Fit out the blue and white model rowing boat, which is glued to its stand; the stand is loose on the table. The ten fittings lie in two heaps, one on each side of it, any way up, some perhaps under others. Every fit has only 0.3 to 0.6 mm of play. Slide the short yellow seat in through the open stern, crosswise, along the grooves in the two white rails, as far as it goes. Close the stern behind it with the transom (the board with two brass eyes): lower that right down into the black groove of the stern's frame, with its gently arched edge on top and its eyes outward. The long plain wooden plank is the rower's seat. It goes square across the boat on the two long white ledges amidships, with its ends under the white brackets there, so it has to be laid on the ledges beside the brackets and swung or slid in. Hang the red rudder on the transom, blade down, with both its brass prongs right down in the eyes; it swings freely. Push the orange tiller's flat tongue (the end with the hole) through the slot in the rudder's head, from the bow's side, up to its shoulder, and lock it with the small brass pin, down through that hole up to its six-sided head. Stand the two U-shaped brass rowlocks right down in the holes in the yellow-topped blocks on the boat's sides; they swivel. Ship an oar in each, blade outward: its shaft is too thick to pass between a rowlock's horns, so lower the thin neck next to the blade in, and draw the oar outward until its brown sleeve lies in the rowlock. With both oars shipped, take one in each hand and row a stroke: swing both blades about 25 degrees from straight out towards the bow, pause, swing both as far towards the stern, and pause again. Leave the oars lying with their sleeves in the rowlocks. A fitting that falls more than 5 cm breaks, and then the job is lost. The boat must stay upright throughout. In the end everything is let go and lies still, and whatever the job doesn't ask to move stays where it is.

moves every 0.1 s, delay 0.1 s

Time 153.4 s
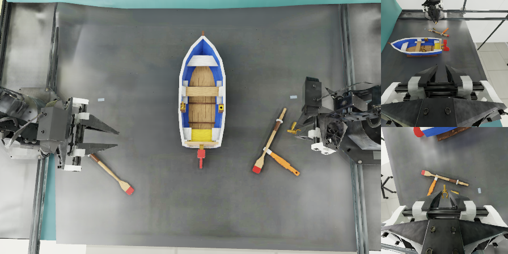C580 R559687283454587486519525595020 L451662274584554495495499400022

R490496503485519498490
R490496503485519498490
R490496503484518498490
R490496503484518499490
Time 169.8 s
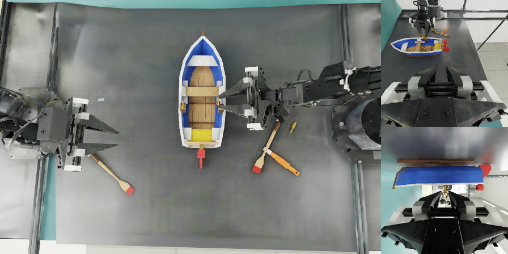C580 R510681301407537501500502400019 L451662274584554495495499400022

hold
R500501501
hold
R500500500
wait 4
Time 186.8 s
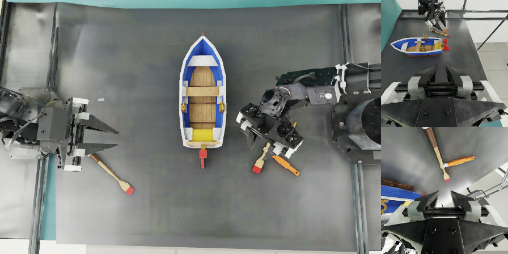C580 R535685268492587451573471438034 L451662274584554495495499400022

R500501490519487498500
R499500490519488499500
R499501490519488500500
R498502491520488502500
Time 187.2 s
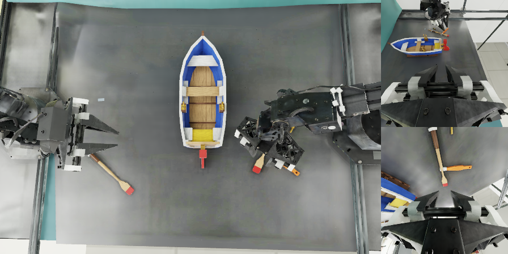C580 R537686264503596471581481444034 L451662274584554495495499400022

R499503491520489503500
R497500493513493503500
R495502496507495503500
R493503499504498503500
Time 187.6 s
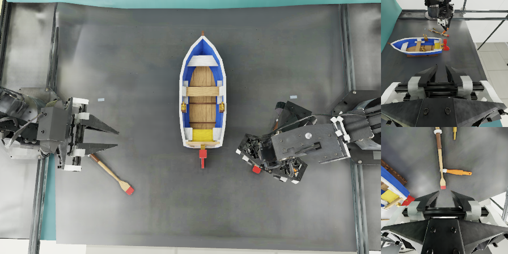C580 R539688261505599491587491452034 L451662274584554495495499400022

R493504498504499503500
R495505496503499502500
R496506496503498502500
R496506497503498502500
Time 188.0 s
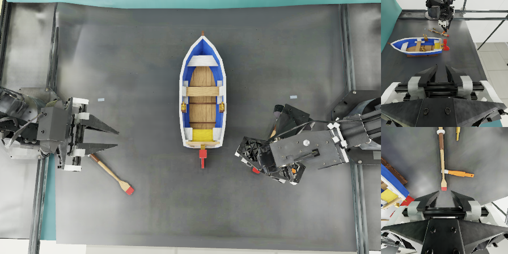C580 R538690261505600496588494454034 L451662274584554495495499400022

R496503497502499502500
R496501498
R497500499
R497500499
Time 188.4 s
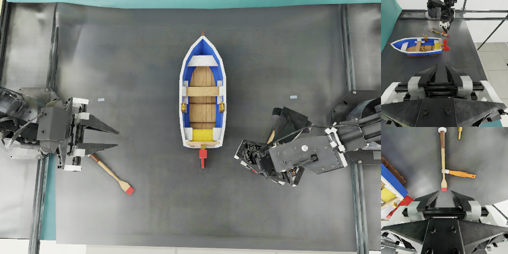C580 R538692261504600498589495455034 L451662274584554495495499400022

R497499499
R497499499
R497499500
R498499499
R498499500
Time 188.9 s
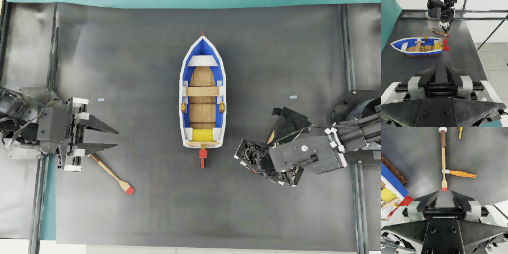C580 R537692261504600498589496455034 L451662274584554495495499400022

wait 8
R500503500
R500506500499500501500
R501506500
R503508501
R505511502
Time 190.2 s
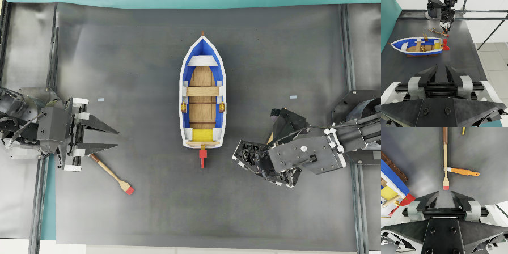C580 R536692260501600497589498455034 L451662274584554495495499400022

R505511502
R506511503
R506511502
R506510502
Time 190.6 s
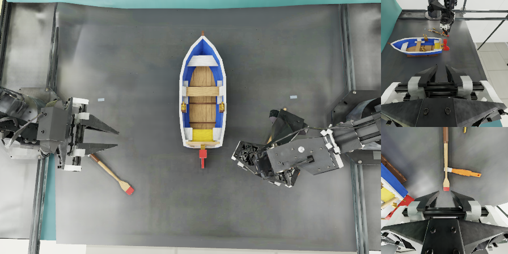C580 R536695260501600497589498455034 L451662274584554495495499400022

R506511503
R506512503
R506510503
R507510503
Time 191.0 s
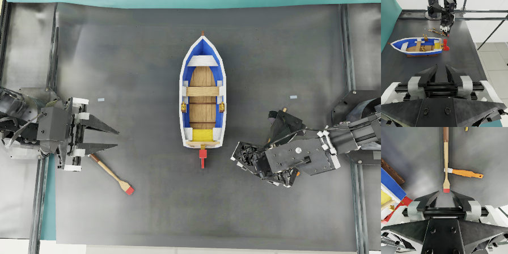C580 R536697260501600497589498455034 L451662274584554495495499400022

R507510502
R506510502
R506509502
R506508502
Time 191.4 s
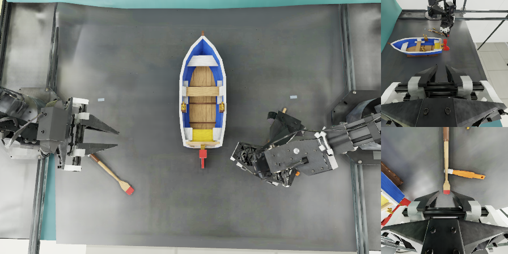C580 R536699260501600497589498455034 L451662274584554495495499400022

R506508502
R507506503
R507505503
R507504503
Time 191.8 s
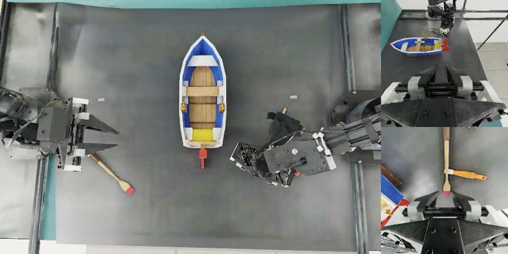C580 R535700260501600497589498455034 L451662274584554495495499400022

R506503502
R507503502
R505503502
R503502501
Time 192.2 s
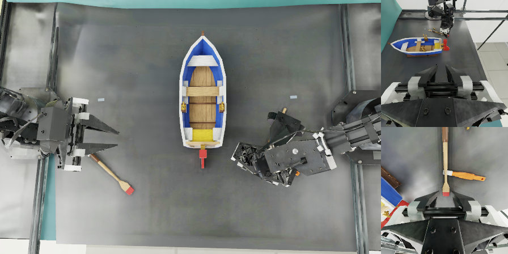C580 R536701260502600497589497455034 L451662274584554495495499400022

hold
hold
hold
hold
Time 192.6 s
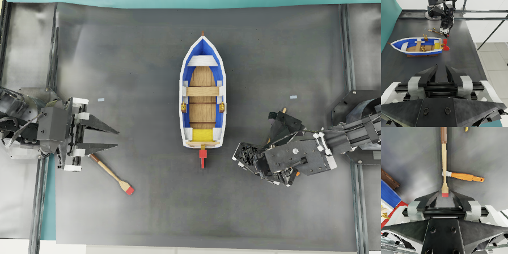C580 R537701260502600497589497455034 L451662274584554495495499400022

hold
R500500501499500500466
R499500501499500500466
R499500501500500500480
R500499501500500500482
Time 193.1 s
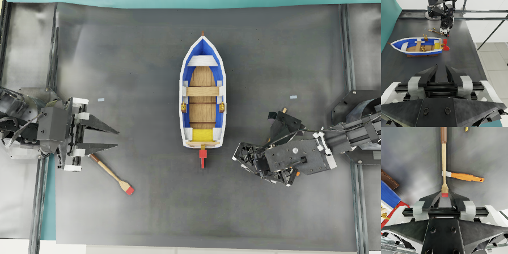C580 R537702260503600497589496455018 L451662274584554495495499400022

R499499500500500500482
R500500500500500500482
R499497500
R499495500
R499489500
R498484499
R496477498
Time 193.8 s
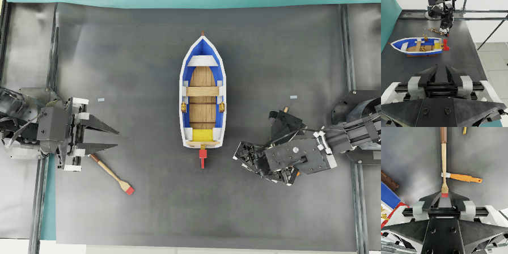C580 R538701261504600497589495455018 L451662274584554495495499400022

R495473498
R494479498
R495488498
R495493498
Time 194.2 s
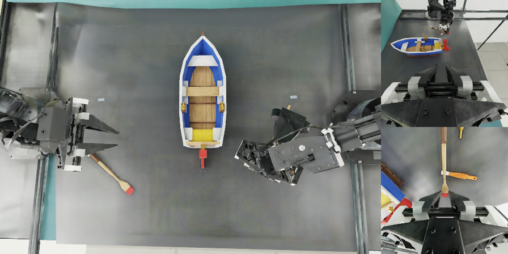C580 R538695261504600497589495456018 L451662274584554495495499400022

R495493498
R495494498
R495494498
R496495498
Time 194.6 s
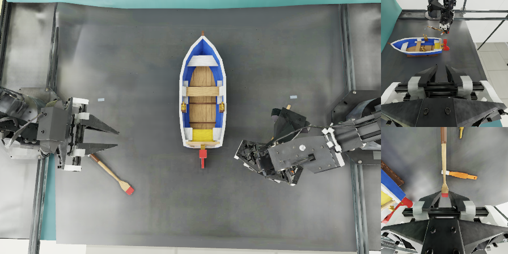C580 R538695261504600497589495456018 L451662274584554495495499400022

R498497499
R499498500
hold
hold
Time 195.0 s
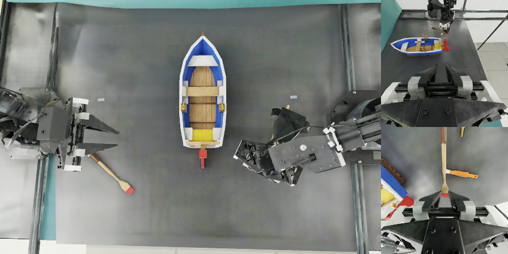C580 R537694261503600497589496455018 L451662274584554495495499400022

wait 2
R500491504500497500490
R500482509500494501490
R500487521501488502490
R500495530501484503490
R501504536501482502490
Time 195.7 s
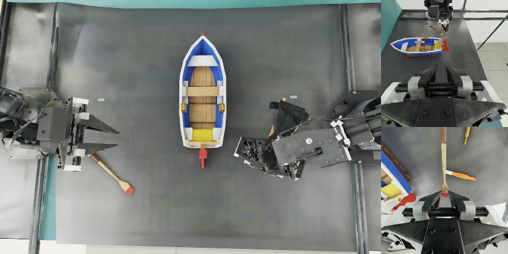C580 R537689264501600497594498465018 L451662274584554495495499400022

R503510538502482502490
R504512537502482502490
R505513537502481502490
R505510525501488501490
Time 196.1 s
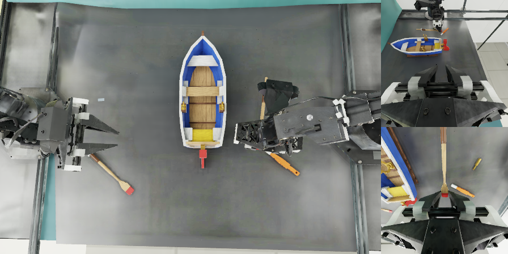C580 R537691277498600498599502489018 L451662274584554495495499400022

R505511522501490501490
R505511521502489501490
R504511522502490501490
R504509517501493500490
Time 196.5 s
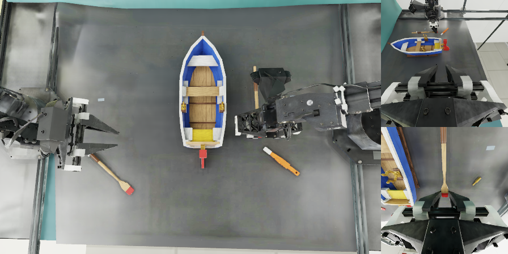C580 R537693284495600499600505504018 L451662274584554495495499400022

R504512511501495499490
R505514508501496499490
R506516507501497498490
R506515506500497498490
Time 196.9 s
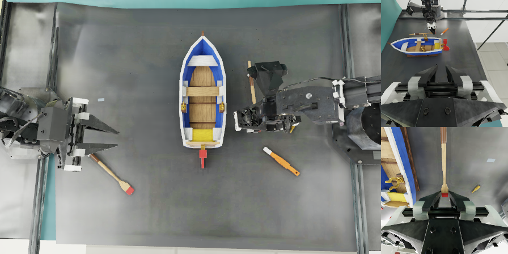C580 R537695288494600499599506510018 L451662274584554495495499400022

R506515506500497498490
R506515506
R506515505501498498490
R506513504
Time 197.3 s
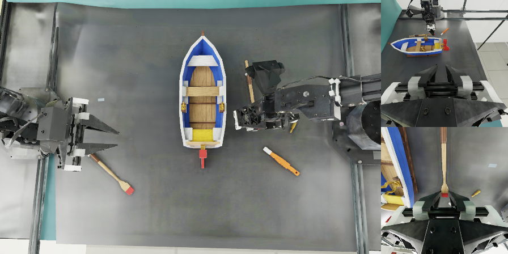C580 R537697290494600499599506513018 L451662274584554495495499400022

R506510503
R506508502
R506507502
R507507501
R507507501
